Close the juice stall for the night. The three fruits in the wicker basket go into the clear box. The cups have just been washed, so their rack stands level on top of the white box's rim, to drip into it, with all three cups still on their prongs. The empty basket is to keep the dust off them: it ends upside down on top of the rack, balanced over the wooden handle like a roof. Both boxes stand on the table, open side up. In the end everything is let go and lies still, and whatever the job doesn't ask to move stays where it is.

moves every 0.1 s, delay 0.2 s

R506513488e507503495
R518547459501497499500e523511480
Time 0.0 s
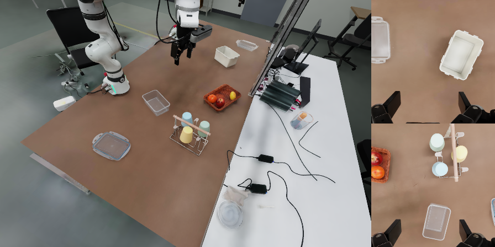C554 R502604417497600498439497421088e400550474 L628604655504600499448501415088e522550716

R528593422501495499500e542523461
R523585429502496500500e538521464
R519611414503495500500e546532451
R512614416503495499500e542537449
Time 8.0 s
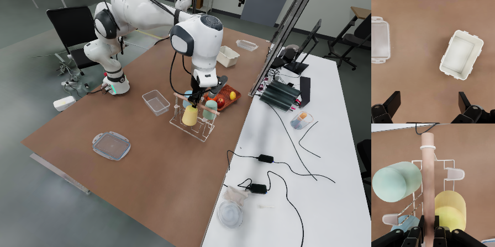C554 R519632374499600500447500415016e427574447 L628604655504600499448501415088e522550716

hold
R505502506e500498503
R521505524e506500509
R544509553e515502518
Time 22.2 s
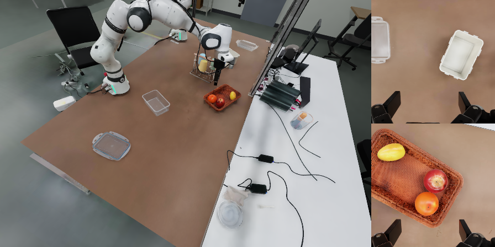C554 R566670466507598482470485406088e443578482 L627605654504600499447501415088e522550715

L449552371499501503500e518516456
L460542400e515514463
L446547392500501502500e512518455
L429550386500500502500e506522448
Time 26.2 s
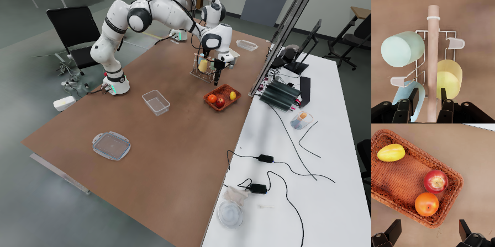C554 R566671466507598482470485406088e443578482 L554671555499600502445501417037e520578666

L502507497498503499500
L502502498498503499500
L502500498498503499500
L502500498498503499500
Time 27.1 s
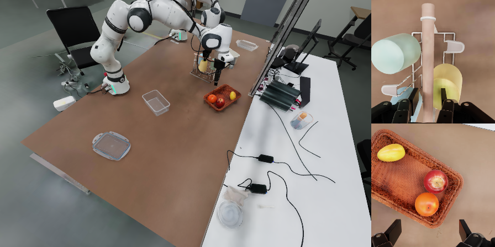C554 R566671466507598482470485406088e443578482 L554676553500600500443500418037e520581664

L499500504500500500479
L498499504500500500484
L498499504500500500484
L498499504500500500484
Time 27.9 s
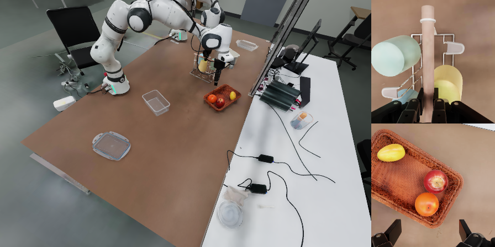C554 R566671466507598482470485406088e443578482 L555676553500600499442499418016e520580665

L499491501
L499483500
L499461500
L500439499
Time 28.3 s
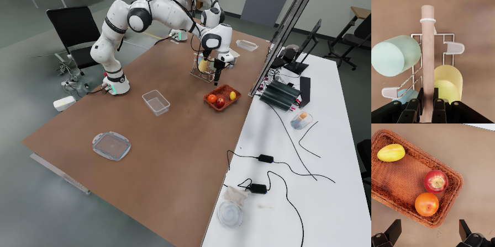C554 R566671466507598482469485406088e443578482 L555676554500600499442499418016e520579665

L500419497
L501429494
L502427492
L502443492
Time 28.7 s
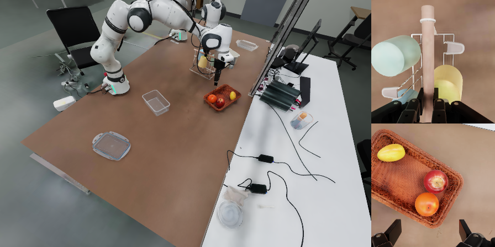C554 R566671466507598482469485406088e443578482 L554668555499600501442501418016e519577667

L502452491
L503466491
L503477491
L503484491
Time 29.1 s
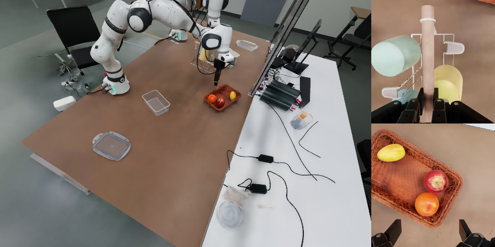C554 R566671466507598482469485406088e443578482 L554651556500600501442500418016e519574669

L503487491
L503487491
L503487491
L503487490
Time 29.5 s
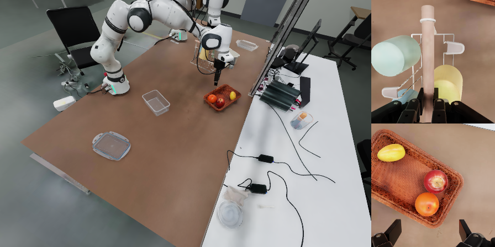C554 R566671466507598482469485406088e443578482 L554649556499600501442500418016e519574669

L503488489
L504489489
L503491490
L502493493
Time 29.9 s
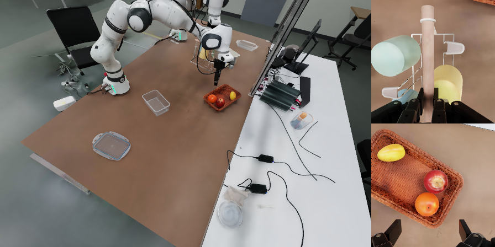C554 R566671466507598482469485406088e443578482 L554648556499600501442501418016e519575669

L501496497
hold
hold
hold
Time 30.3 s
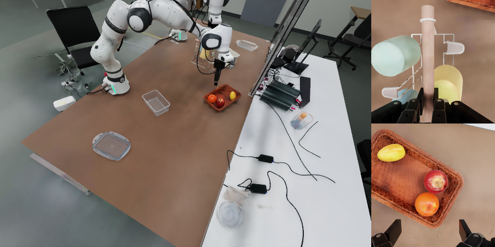C554 R566671466507598482469485406088e443578482 L554646553500600500442500418016e519576668

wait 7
L512499508500499500490e504496504
L544495527500496500490e513488516
L586490557500492501490e525476533
L625485594500488501490e533464553
L601485583499491501490e526466549
L603483605498490501490e520459562
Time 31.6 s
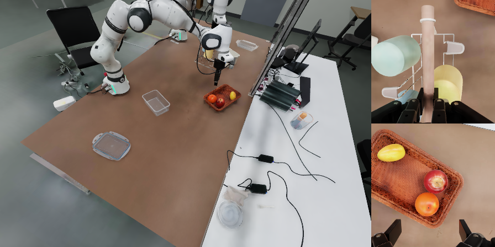C554 R566671466507598482469485406088e443578482 L568646560500600501446501416016e523574671

L590484620498489500490e510456569
L556489590498492500490e501465554
L551491600498491500490e496466556
L539493593498492499490e490470552
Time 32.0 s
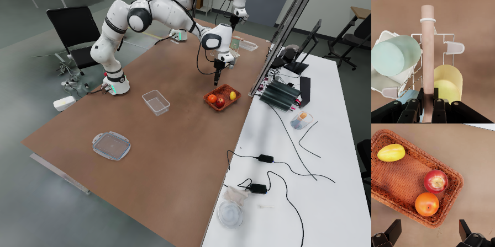C554 R566671466507598482469485406088e443578482 L605642591499600501458501409016e532566685

L527495575498494499490e489476543
L512496548498497499490e489482530
L499497521
L492497501
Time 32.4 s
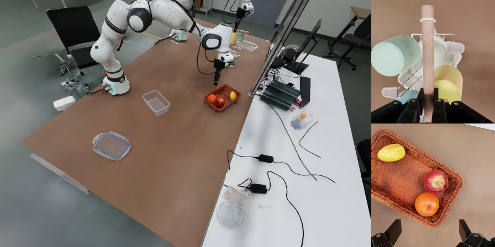C554 R566671466507598482469485406088e443578482 L620640619499600501466501406016e533559698

L491497493498502498490
L494497493498501498490
L497496496
L499496499
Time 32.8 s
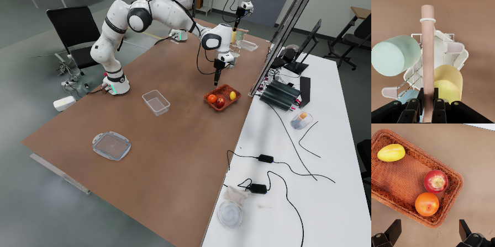C554 R566671466507598482469485406088e443578482 L620641622498600501466500406016e531557701

L499496502
L500497502
L500499502
hold
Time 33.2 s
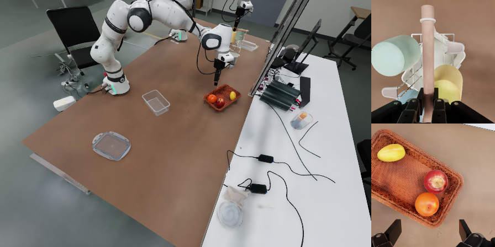C554 R566671466507598482469485406088e443578482 L619640622500600500466499406016e531557701

L502501501
L502501500
L502501500
L502501499
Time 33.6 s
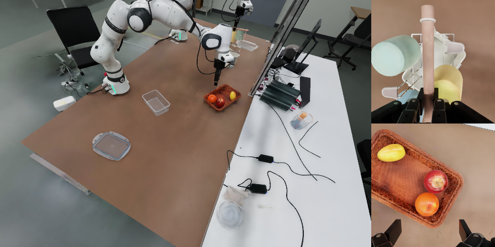C554 R566671466507598482469485406088e443578482 L619639622500600499466499406016e530556702

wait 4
L502504499
L502507499
L502514499
L502521500
L502523500
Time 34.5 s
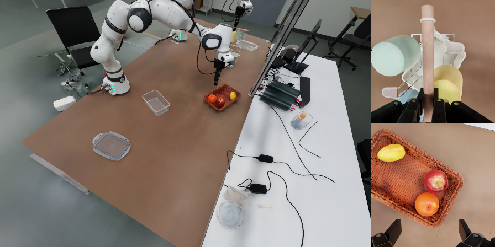C554 R566671466507598482469485406088e443578482 L619640622500600499466499406016e530556702

L502524500
L502521499
L502518499
L502514499
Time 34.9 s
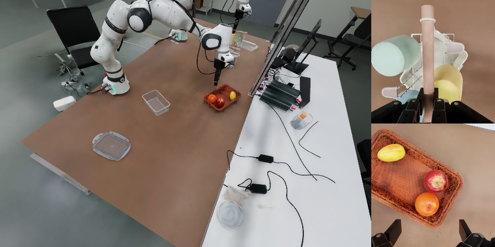C554 R566671466507598482469485406088e443578482 L619646622500600499467499406016e531557701

L502510499
L502507500
L502504500
L502503500
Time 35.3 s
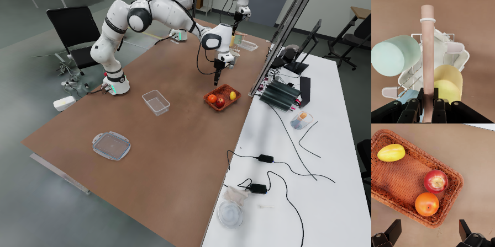C554 R566671466507598482469485406088e443578482 L619649622500600499466499406016e531557701

L502502500
L502502500
L502502500
L502502499501501500519
L501502499500501500519
L501501499500500500519
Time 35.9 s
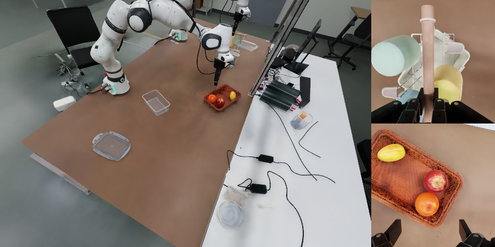C554 R566671466507598482469485406088e443578482 L619650622500600499466499406016e531557701

L500502500500500500511
L499504501
L499504501
L499504501
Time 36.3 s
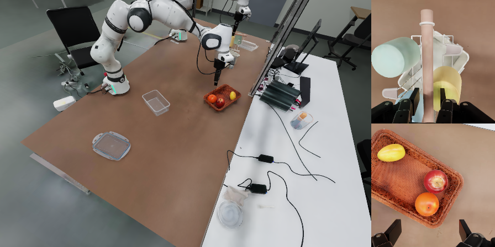C554 R566671466507598482469485406088e443578482 L620649622501600499466499406035e531557701

L499504501
L499504501
L499504501
L499503501
L499494501
L499486501
L498466501500500500540
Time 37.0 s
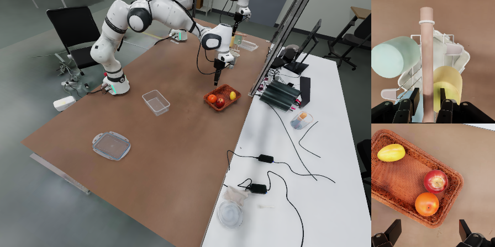C554 R566671466507598482469485406088e443578482 L619650622500600499466500406035e532557701

L496448502500500501540
L488432505500500501540
L481424507500500500539
L474425509500500500527
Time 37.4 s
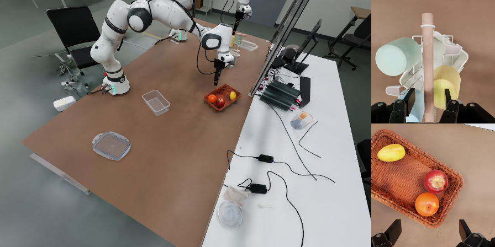C554 R566671466507598482469485406088e443578482 L620644622500600500466500406055e531557701

L470429511500500500515
L474445510
L479459508
L486476505
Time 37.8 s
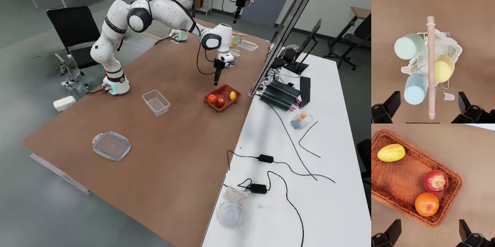C554 R566671466507598482469485406088e443578482 L614624624500600499466499406088e526554705

L491488502
L493494501
L494495501
L494495501
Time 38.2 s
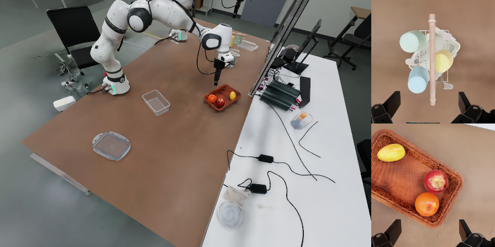C554 R566671466507598482469485406088e443578482 L611617625500600499466499406088e524552707

L494495501
L495495500
L497494501
L499495501
L500496502
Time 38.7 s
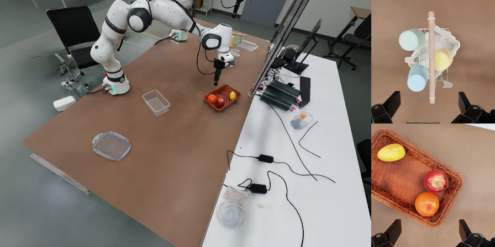C554 R566671466507598482469485406088e443578482 L610616625500600500466500406088e523552707

L500498502
hold
hold
hold
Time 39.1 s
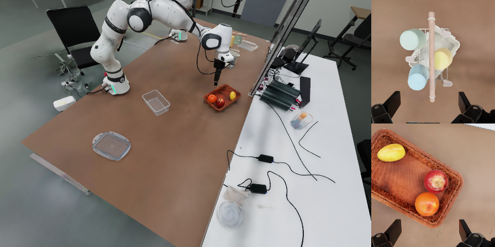C554 R566671466507598482469485406088e443578482 L610615625500600500466500406088e523552707

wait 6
R501502503499496500500e500500502
R503507510497488501500e501501505
R506515520494476501500e502502509
R510523531491464502500e503504514
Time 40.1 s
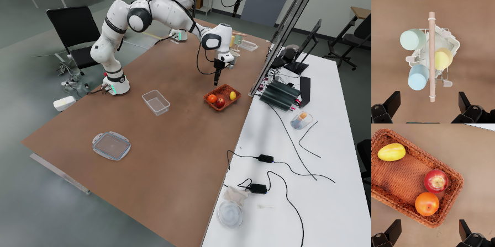C554 R566671467507598482472485405088e443578483 L610615625500600500466500406088e523552707

R512530539488455502500e505506518
R512535545485449502500e506508521
R512537546485447502500e506509521
R510535544485449503500e506510520
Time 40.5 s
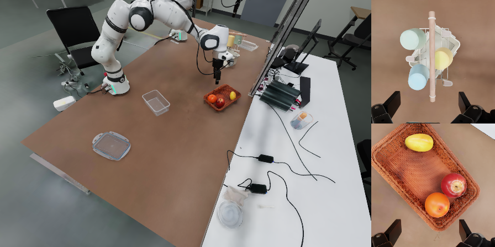C554 R567675475510598481500481402088e444578486 L610615625500600500466500406088e523552707

R509529536487457502500e506509516
R509521524490469501500e505508510
R509512510493481500500e504507505
R509506500495490499500
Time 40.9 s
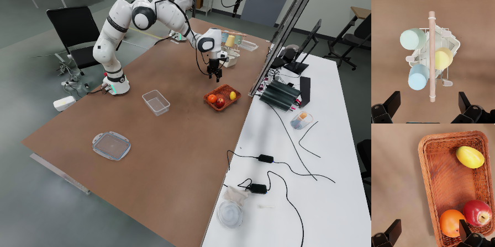C554 R568685491518596476549471418088e444580492 L610615625500600500466500406088e523552707

R510502495496495498500
R510502495497497497500
R510502497497498497500
R509503498498498498500
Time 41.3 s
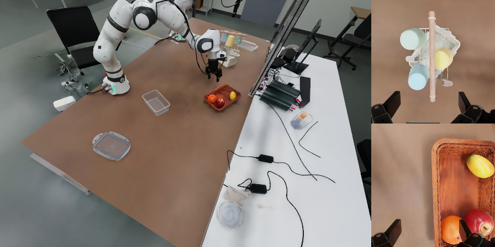C554 R568687494520595475561469427088e444580494 L610615625500600500466500406088e523552707

R507504500
R506504500
R505503501
R504501501
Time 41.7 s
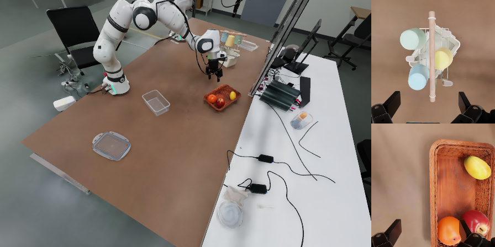C554 R569688493521594474562466429088e445580494 L610615625500600500466500406088e523552707

R504499501
R503498501
hold
hold
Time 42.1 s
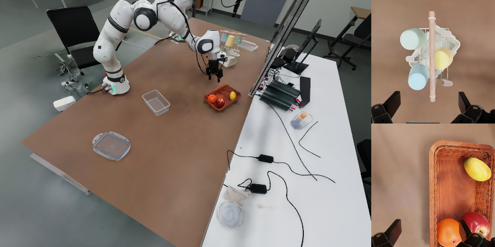C554 R570688493522594474562466430088e445581494 L610615625500600500466500406088e523552707

hold
R498501499
R498501499
R498500499
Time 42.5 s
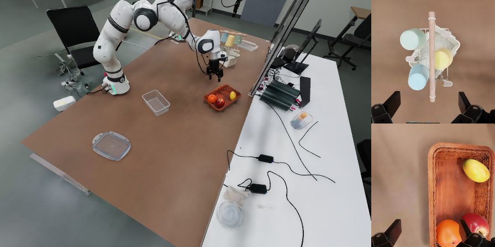C554 R571688494522594474562466429088e446582493 L610615625500600500466500406088e523552707

hold
hold
hold
hold
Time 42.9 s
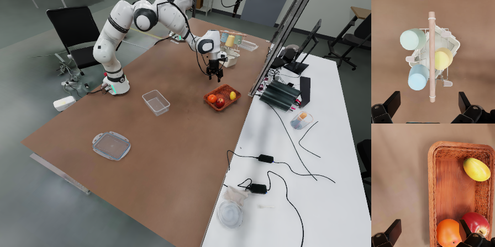C554 R570688494522594474562466429088e446582493 L610615625500600500466500406088e523552707

R500502499500500500460
R501505498500500500460
R503512496500500500460
R504519495500500500465
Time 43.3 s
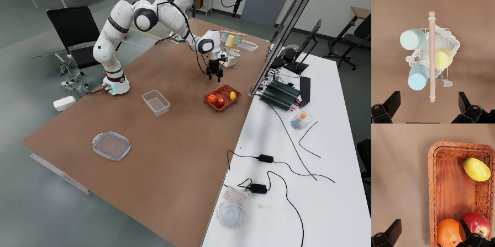C554 R570688494522594474562466429080e446582493 L610615625500600500466500406088e523552707

R507525493500500499481
R510529493500499499490
R512530493
R513529492
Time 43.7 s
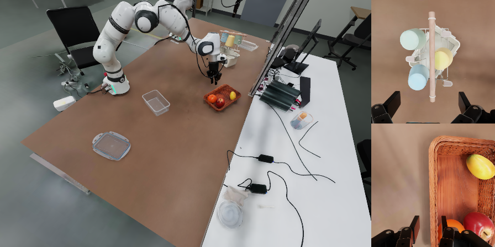C554 R570693492520594474562467429037e447584493 L610615625500600500466500406088e523552707

R513527493
R513524493
R511519494
R511515495
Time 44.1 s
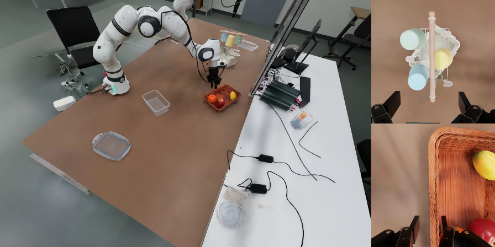C554 R571701490520595474562467429037e450589492 L610615625500600500466500406088e523552707

R510512495
R509510496
R508509496
R508508496
